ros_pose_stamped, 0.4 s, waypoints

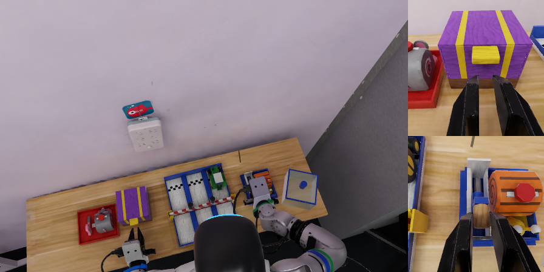R 300 -141 57, 70 9 -71, 21 -97 9, 16. L 190 252 61, 96 15 -25, 15 -99 0, 14. Camera -32 31 1159, 44 -1 -90, -5 -100 -1
right_pose: {position: {x: 0.3003, y: -0.1408, z: 0.0566}, orientation: {x: 0.917, y: 0.114, z: 0.382, w: 0.001}}
right_gripper: {position: 0.0163}
left_pose: {position: {x: 0.1902, y: 0.2520, z: 0.0606}, orientation: {x: -0.789, y: -0.060, z: -0.609, w: 0.046}}
left_gripper: {position: 0.0135}

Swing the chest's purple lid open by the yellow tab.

right_pose: {position: {x: 0.3012, y: -0.1420, z: 0.0566}, orientation: {x: 0.916, y: 0.115, z: 0.385, w: 0.001}}
right_gripper: {position: 0.0256}
left_pose: {position: {x: 0.1898, y: 0.2527, z: 0.0604}, orientation: {x: -0.789, y: -0.060, z: -0.609, w: 0.046}}
left_gripper: {position: 0.0122}
